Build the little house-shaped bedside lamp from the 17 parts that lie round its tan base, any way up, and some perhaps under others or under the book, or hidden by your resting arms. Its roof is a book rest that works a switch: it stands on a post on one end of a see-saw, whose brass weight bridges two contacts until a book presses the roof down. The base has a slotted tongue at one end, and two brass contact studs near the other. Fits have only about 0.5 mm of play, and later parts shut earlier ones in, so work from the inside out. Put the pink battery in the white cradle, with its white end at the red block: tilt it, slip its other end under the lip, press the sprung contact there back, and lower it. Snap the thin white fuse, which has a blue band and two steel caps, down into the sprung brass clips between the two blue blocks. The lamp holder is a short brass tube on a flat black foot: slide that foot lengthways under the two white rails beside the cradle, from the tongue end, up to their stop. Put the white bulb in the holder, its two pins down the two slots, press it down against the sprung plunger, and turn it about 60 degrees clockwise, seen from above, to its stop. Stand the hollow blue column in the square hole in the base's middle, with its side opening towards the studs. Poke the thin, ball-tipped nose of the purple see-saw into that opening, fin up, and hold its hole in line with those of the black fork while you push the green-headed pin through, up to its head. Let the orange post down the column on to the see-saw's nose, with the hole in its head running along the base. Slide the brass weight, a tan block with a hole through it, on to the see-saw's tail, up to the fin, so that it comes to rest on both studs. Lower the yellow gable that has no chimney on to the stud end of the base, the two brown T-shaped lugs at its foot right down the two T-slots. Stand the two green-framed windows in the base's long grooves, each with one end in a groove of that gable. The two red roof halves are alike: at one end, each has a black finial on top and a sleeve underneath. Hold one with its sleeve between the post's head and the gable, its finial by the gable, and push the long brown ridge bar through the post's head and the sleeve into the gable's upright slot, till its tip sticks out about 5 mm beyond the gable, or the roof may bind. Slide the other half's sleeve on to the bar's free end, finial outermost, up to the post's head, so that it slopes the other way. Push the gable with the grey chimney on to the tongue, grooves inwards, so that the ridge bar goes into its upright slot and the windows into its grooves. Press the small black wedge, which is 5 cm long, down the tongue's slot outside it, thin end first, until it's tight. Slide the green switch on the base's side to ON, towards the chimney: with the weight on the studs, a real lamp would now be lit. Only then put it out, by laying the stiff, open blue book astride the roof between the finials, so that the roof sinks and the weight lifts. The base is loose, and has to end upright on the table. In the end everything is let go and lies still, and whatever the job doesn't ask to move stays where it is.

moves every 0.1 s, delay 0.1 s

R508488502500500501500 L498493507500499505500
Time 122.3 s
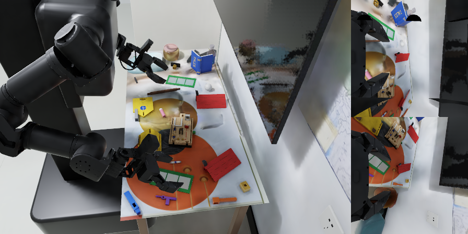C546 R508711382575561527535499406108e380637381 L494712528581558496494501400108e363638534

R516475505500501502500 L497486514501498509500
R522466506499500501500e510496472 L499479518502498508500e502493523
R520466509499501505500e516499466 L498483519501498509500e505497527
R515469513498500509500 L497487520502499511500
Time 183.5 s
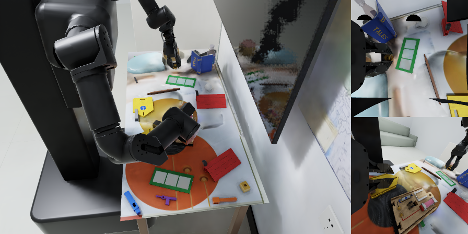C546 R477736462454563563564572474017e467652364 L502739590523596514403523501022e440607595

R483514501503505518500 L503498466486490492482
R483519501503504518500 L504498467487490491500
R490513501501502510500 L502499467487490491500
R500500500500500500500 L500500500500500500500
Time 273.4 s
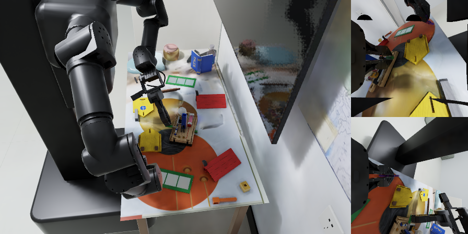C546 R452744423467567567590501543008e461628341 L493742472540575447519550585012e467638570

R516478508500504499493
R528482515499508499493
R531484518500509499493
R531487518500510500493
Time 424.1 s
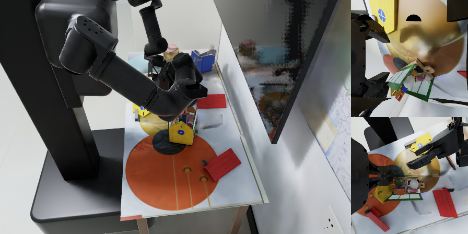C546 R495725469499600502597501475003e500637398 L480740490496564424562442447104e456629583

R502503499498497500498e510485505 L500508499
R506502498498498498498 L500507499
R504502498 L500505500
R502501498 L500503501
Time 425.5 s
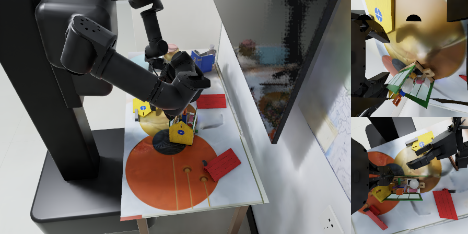C546 R496726468500600501598500478003e503632399 L480743489495564424562442447104e457631581

R504504496
R504503497501499499498e504492497
R503503497e504491497
R504503496
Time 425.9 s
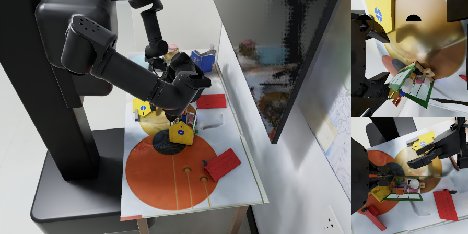C546 R497728467499600502598501480003e504631398 L480743489495564424562442447104e457631581

R503503498
R501503499
R501504499
R500503499
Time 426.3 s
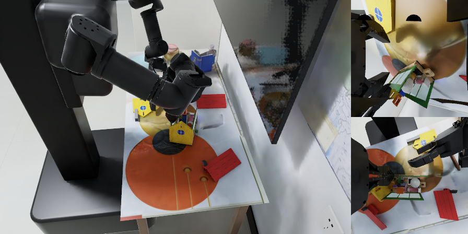C546 R498729466500600502598500481003e504630398 L480743489495564424562442447104e457631581

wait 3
R500502500
R500503500
R500503500
R500503500
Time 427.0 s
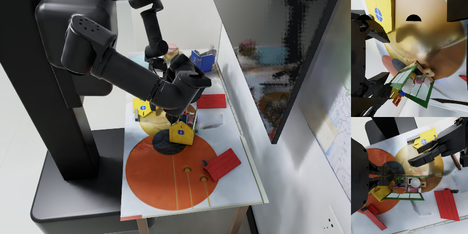C546 R498730466500600502598500480003e504631398 L480743489495564424562442447104e457631581

R500503501500499500498
R500504501
R499503501
R499503500e502497504
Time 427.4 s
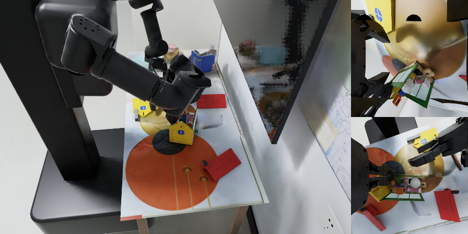C546 R498731466500600502598500481003e504631398 L480743489495564424562442447104e457631581

R499502500e502497504
hold
hold
hold
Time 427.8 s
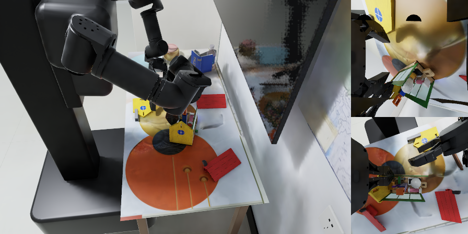C546 R498732466500600501598500481003e504630398 L480743489495564424562442447104e457631581

hold
R500501501
R500502500
R499503500
R499503499
R499503498
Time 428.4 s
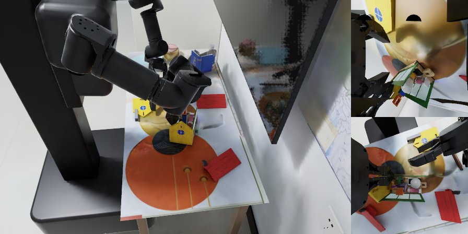C546 R498732466500600502598500481003e504630398 L480743489495564424562442447104e457631581

R499502496
R499502495
R498502494
R499501496
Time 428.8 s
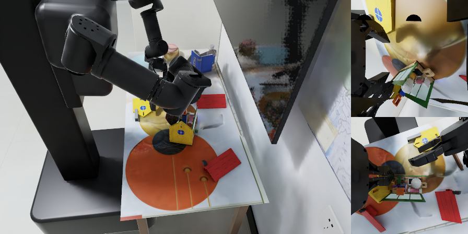C546 R498732465500600502598500481003e504630398 L480743489495564424562442447104e457631581

R499501497
R499501498
R499501498
R499501498
R499501498
hold
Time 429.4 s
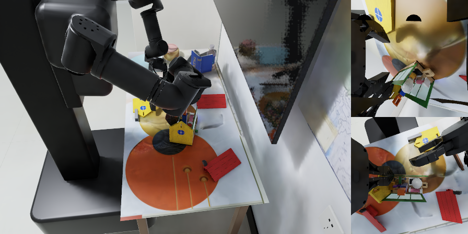C546 R497732465500600502598500481003e504630397 L480743489495564424562442447104e457631581

hold
hold
R500501500 L495494513506502499460
R500502499 L490489526512505497460
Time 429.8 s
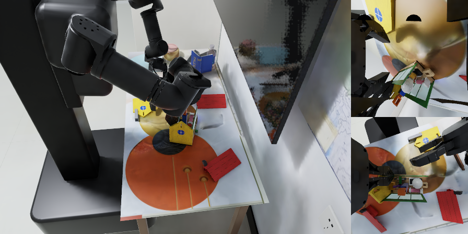C546 R497732464500600502598500481003e504631397 L479743491495566425562443446102e457630582

L493487521509504497460
R500501499499500500515 L493489519509505497460
R500501499499500500515 L489493528513507496464
R500500501500500500513 L493495521509504497474
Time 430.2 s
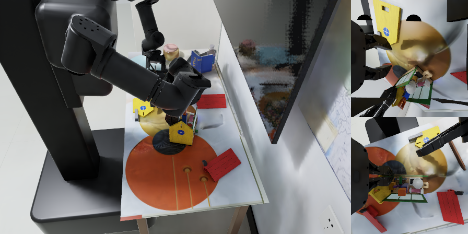C546 R497733464500600501598500481008e504631397 L475740501492578438555451432052e450623588

R500496501500500500505 L492495520509504497486
R501492501 L489497529513506496495
R503492502 L492496521509504497500
R504486502 L492496520509504497500
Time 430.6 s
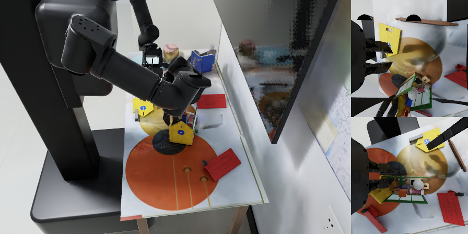C546 R496732464500600500598500482017e504630397 L470739512492587452548461421032e443618592

R503481500 L490498529513506495500
R504484502 L492498521509504497500
R504479501 L492498520509504497500
R503470501 L490499529513506496500
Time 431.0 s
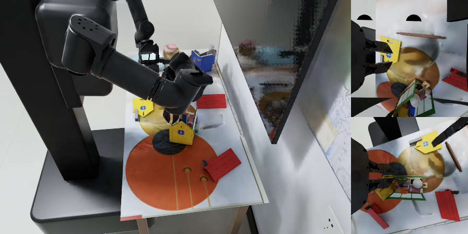C546 R496725464499600500598501482017e506627396 L467739522493594466540471413032e437615594

R506476502 L490499521509504498500
R508476498500498498524 L493499516507504498500
R508469492499496498524 L493501522510505496500
R511464492499495497519 L490502524511504497500
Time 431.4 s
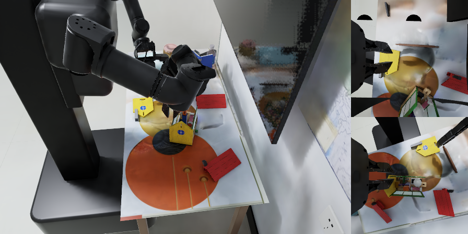C546 R496715462500600500599500484028e508622395 L463739531495598481532484407032e432613595

R517470486498491496507 L487506524511505497500
R521477478497488495500e507469491 L487510526511506497500
R520484481498490496500e505471491 L487509521509504498500
R522490477497488495500 L493504511505501499500
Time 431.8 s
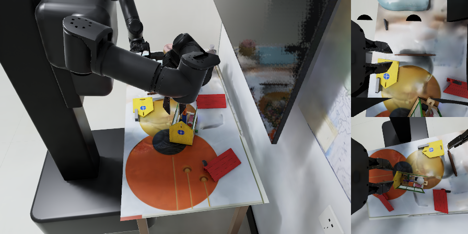C546 R501705456504600497600496497040e510613392 L459742542500600497524497403032e429612595

R523495472496485495500 L497501503
R515497481497490497500
R513501483498490497500e499487488
R518506477497486496500e499478483
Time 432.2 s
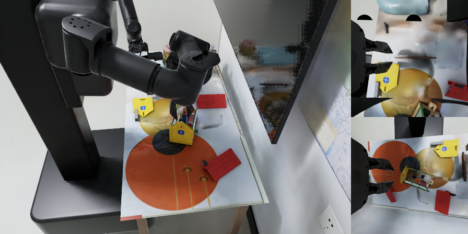C546 R509704446510599493598492515040e510609387 L458743543500600500524500403032e428613595

R517503478497489496500
R514506479497490497500
R519511476497487496500
R516510476496489496500e500470495
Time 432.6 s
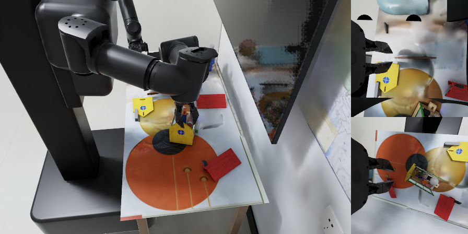C546 R516707438516598492594488533040e510602381 L458743544500600500524500403032e428613595

R515512475496490497500e500474499
R520516476496488496500
R518519473496489496500
R515522476496490497500
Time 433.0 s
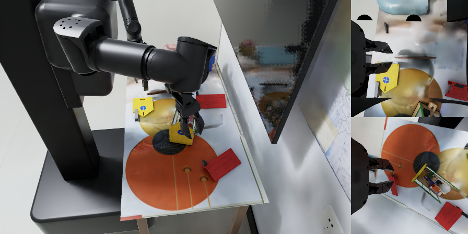C546 R522713429522597490586485548040e509593380 L458743543500600500524500403032e428613595

R516525479496491497500
R515525481497492498500
R509517487498495499500
R505516491498497499500
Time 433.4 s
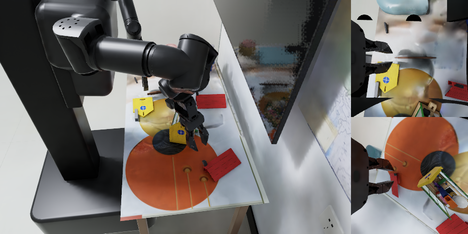C546 R528723420527596489579485560040e510594381 L458743543500600500524500403032e428613595

R505517497
R504517496499498500500
R504513497
R503511498e499509499
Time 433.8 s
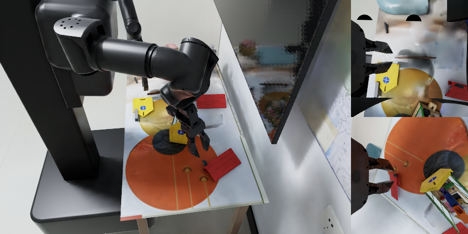C546 R530729419528595488577485562040e510597382 L458743543500600500524500403032e428613595

R503509499500499499500e499508498
R502507499
R503506500500499500500
R503506500
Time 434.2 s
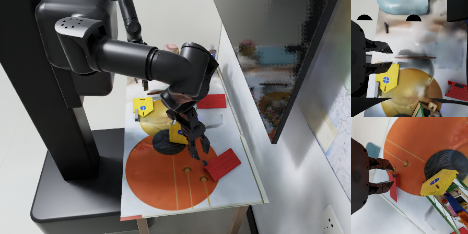C546 R530732418528595488576485563040e510599382 L458743543500600500524500403032e428613595

R503506500
R502505500500499499500
R502502501
hold
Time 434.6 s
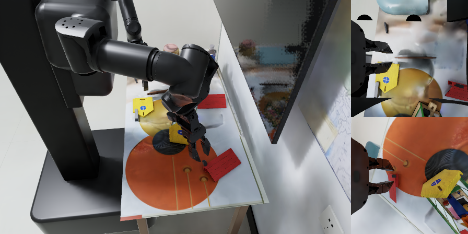C546 R531734417529595489576485563040e510601382 L458743543500600500524500403032e428613595

R502500501
R502500501
R502500501
R502500501
R502499501
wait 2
R504508499 L500509500
R507515498 L501516500
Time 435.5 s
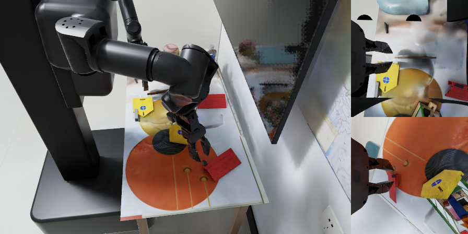C546 R531735417529595489576484564040e510601382 L458743543500600500524500403032e429613595

R504513497 L499514500
R502511498 L499512501
R503510499 L500512500
R503510499 L500511500
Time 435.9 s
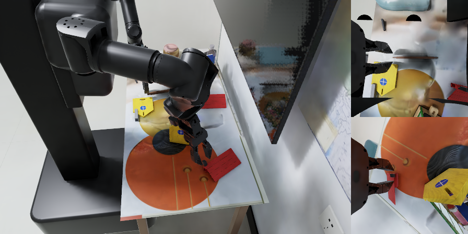C546 R533740417529595489576484564040e510604383 L459748543500600500524500403032e433616594

R503508499 L499509500
R502507499 L499508501
R501504500 L500506500
R500504500 L500505500
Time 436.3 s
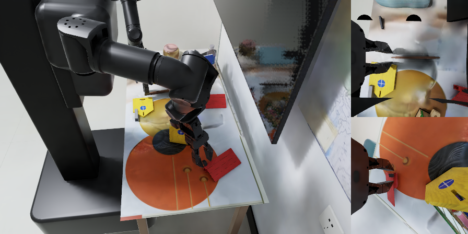C546 R535743416529595489576484564040e510606384 L459751544500600500524500403032e436618593

R501504500 L500505500
R501505500 L500505500
R501505500500501501500 L500506500
R500504500 L500504500
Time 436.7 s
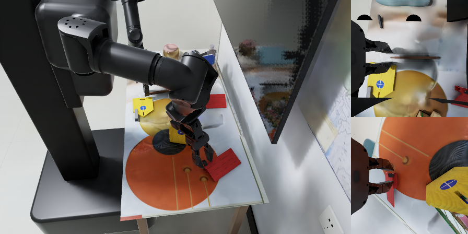C546 R535744416529595489576484563040e510607384 L459753544500600500524500403032e437619593

hold
R499500501500500500460 L500501500500500500468
R499500502500500500460 L499501499500500500468
R499500502500500500470 L499501499500500500478
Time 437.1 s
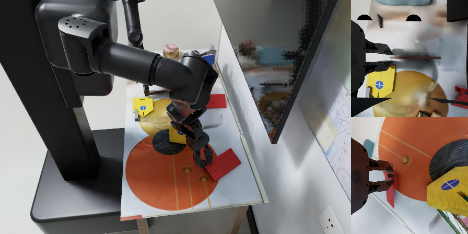C546 R535745415529595488576485563023e510608384 L459754544500600500525500403014e438619593

R500500501501500501486 L499501499500501501496
R500500501501500501486 L500500500
R500500501500500500486 L500500500
L500501500
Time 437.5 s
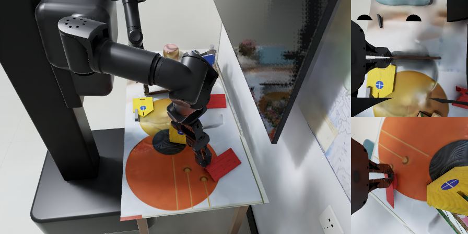C546 R535745416528595488576485563015e510608384 L459754544500600500524500403004e438619593

hold
hold
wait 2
R499496501 L500496500
R499492501 L500492500
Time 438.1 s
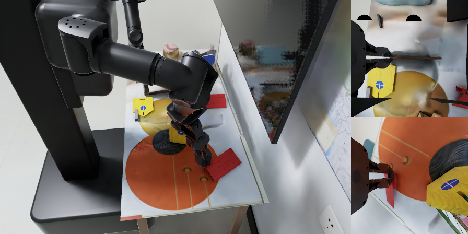C546 R535745416528595488576485563015e510608384 L459754544499600500524501403004e437619593

R502484500 L501485499
R503479498 L503481499
R503476498 L504477499
R503475498 L505475499
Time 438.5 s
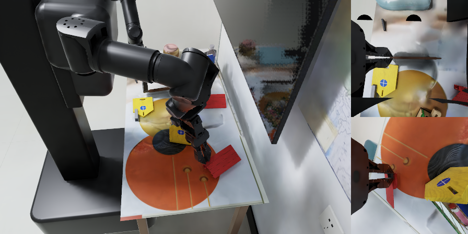C546 R534739416528595489576485563015e510603383 L457748544498600501524501403004e433616594

R498472507501496501490 L510479497499505498497
R493471515502492502490 L517483496499510498497
R492472518502490502490 L519486497500511499496
R491474520502489503490 L520488498500512499496
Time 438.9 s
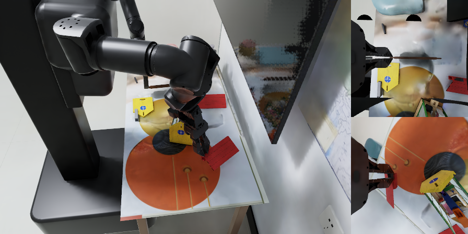C546 R531727421526596493570486570015e510593382 L461740543499600500513500401005e430612595

R489475523503488503490e497478497 L520490498500513499496
R490478522503489502490e497481497 L520492498500512498496
R488479522503490503490 L520492498500512498496
R487478524502488503490 L520492498500513499496
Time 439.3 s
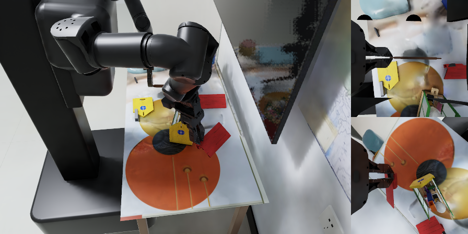C546 R526720430522598500560487579015e509585382 L466737542499600500497500400005e432611595

R490480522502489503490 L520493498500512499496
R489481522502488503490 L520493499500512499496
R489480524503487503490 L520493498500514499496
R489482521503489502490 L519493498500512499496
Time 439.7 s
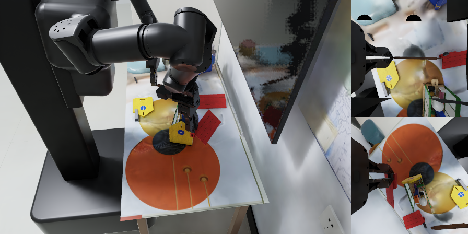C546 R520712439516599506547487587015e508578384 L472734541499600500479500402005e438611594

R490482522502489502490 L519493498500512499496
R486482526502487504490 L520493499500514499496
R491484524503489502490e498494500 L519494499500511499496
R492488524503489502490e500499501 L520494498501512499496
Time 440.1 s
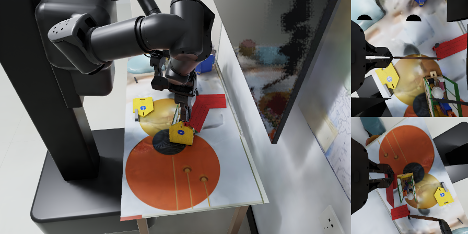C546 R514706449509599512532486594015e508573386 L478732540499600500461499408005e444611593

R485491528503487504490 L521493498501515499496
R490495520502490503490 L518493498500511498496
R497498508501496501490 L518494499500511499496
L520493497500516500496
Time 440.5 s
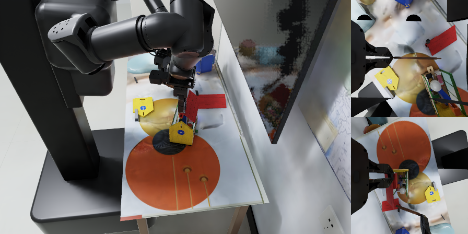C546 R509703457503599516519484597015e508573388 L485730539499600500444499417005e452609591

L527491496500518499496
L526491497500518499496
L525491497500518499496
L524492497500518499496
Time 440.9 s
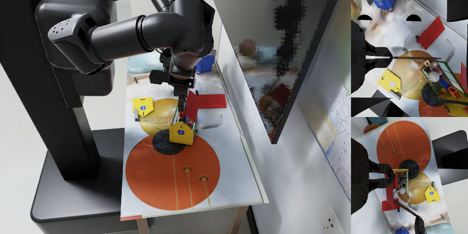C546 R509703457503599516519483597015e508573388 L493727538499600500426499433005e459608588

L523493498501518499496
L522493498501518500496
L522493497501518500496
L523493497500518499496
